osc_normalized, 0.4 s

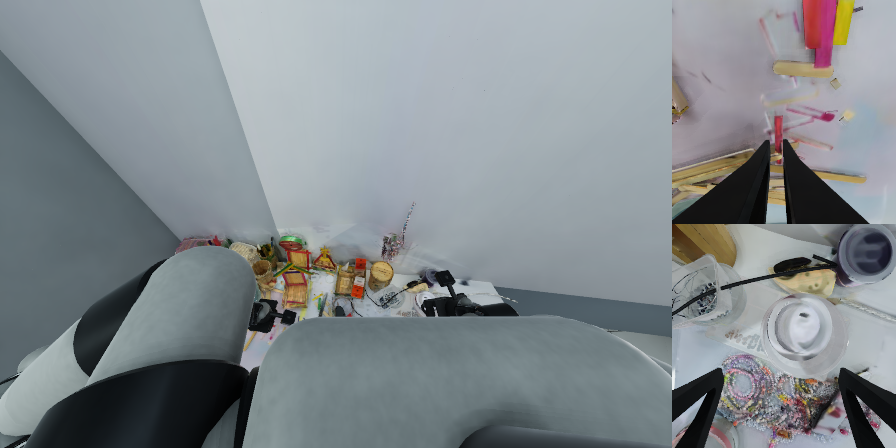R 304 -278 145, 44 8 -89, 17 -98 0, 89. L 285 304 31, -1 1 -100, -99 13 1, 9. Base. Camera 65 59 788, 69 0 -72, 0 -100 0

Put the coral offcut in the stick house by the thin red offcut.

[0.000, 0.000, 0.000, 0.000, 0.000, 0.000, -0.99, -0.002, -0.011, -0.005, -0.002, -0.001, -0.006, 0.80, 0.000, 0.000, 0.000]
